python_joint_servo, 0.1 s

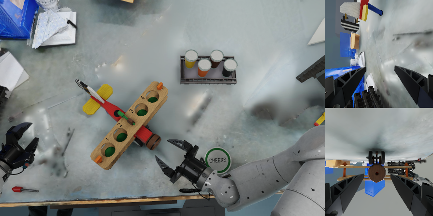R joints -1 -47 -69 -129 -132 37 52, 300 -12 102, 62 74 -26, -77 64 0, 69. L joints 55 13 -8 -99 4 -18 16, 389 463 93, 81 -26 -53, -54 3 -84, 82. Camera 120 6 1026, 34 -2 -94, -5 -100 0
right.servo_j([-0.016, -0.812, -1.196, -2.249, -2.299, 0.645, 0.910])
right.gripper.move(0.069)
left.servo_j([0.959, 0.232, -0.132, -1.735, 0.071, -0.323, 0.285])
left.gripper.move(0.082)

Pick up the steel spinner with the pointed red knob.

right.gripper.move(0.070)
left.servo_j([1.150, 0.430, -0.316, -1.860, -0.026, -0.313, 0.066])
left.gripper.move(0.083)
